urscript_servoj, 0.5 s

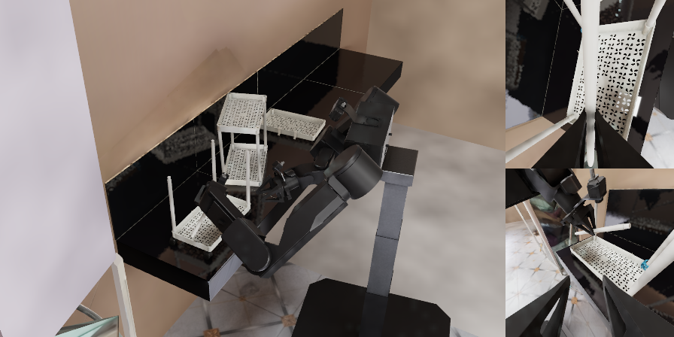R joints -31 30 85 -123 -29 -49 23, 451 15 161, 74 61 -29, 63 -78 -1, 47. L joints 42 -29 -36 85 26 -59 -55, 612 121 145, 37 -44 -81, -92 -4 -40, 10. Torso joints 80. Base. Camera -38 1552 1380, 27 -78 -56, -95 -32 0
servoj([-0.5392, 0.5292, 1.4918, -2.1498, -0.5114, -0.8564, 0.3996]) # right
rq_move(134) # right
servoj([0.7343, -0.5056, -0.6242, 1.4902, 0.4594, -1.0357, -0.9551]) # left
rq_move(230) # left
set_torso([0.080])
set_base([0.000, 0.000, 0.0000])

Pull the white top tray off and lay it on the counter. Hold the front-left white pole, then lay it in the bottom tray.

servoj([-0.4753, 0.6958, 1.3991, -2.1512, -0.6469, -0.6713, 0.0414]) # right
rq_move(132) # right
servoj([0.7840, -0.4064, -0.7502, 1.4315, 0.3794, -1.0285, -1.1327]) # left
rq_move(255) # left
set_base([0.000, 0.000, -0.0021])
